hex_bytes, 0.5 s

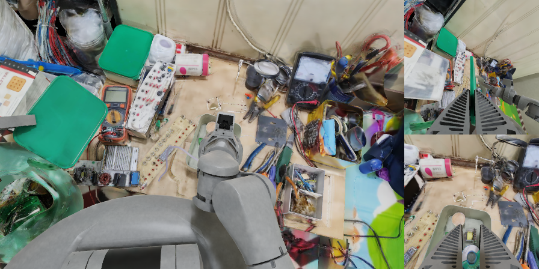R 112 753 275, 17 83 54, 98 -9 -17, 38. L -307 544 221, 75 53 39, 63 -75 -20, 9. Camera 835, 7 94 35, 100 -7 0

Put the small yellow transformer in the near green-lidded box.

88080F7467EE80B7F9B8C800800800800800800FFF
